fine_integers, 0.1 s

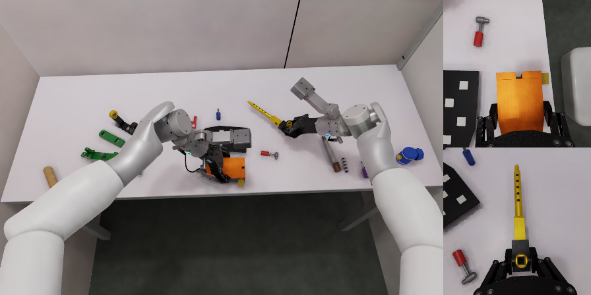R 656 -207 50, 44 51 -74, 76 -65 -1, 24. L 512 -13 57, 0 -49 -87, -100 1 0, 64. Camera 147 -7 867, 47 1 -88, 0 -100 -1
65559,-20667,4974,-24320,-11049,-9386,2412,51211,-1277,5692,19280,-19393,5084,6398

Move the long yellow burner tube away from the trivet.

65574,-20574,5156,-24287,-11065,-9416,0,51218,-1278,5697,19280,-19390,5090,2331
